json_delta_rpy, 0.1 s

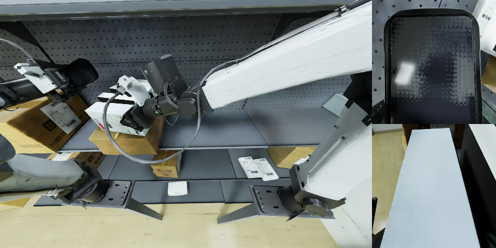R 180 203 199, 15 91 -40, 99 -16 -1, 65. L 280 419 284, 92 -38 -7, -22 -38 -90, 71. Camera -79 3 417, 71 4 -70, 4 -100 -2

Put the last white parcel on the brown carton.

{"right": {"position": {"x": -3.8, "y": -13.5, "z": -1.2}, "rotation": {"roll": 2.1, "pitch": -0.1, "yaw": 0.2}}, "left": {"position": {"x": 1.6, "y": -10.4, "z": 5.0}, "rotation": {"roll": -1.7, "pitch": -0.9, "yaw": 1.2}, "grip": 0.50}}
